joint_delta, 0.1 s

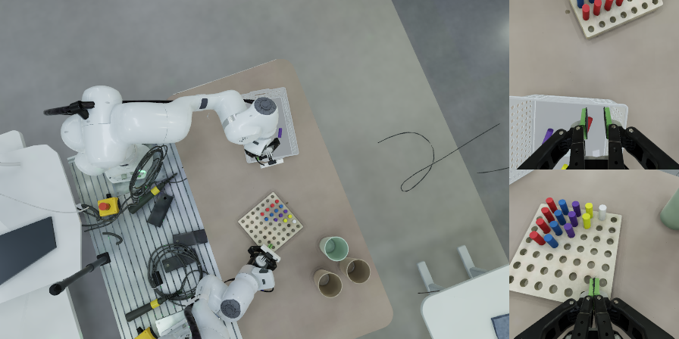R joints 17 1 16 -166 2 205 -1, 421 -151 30, 55 34 -76, 53 -85 0, 0. L joints -58 9 43 -119 -25 121 91, 516 197 98, -11 -26 -96, -99 4 10, 28. Camera 406 -19 1437, 5 13 -99, 94 -35 0

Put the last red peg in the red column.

R500501500498498498501500 L499542505539566475501500
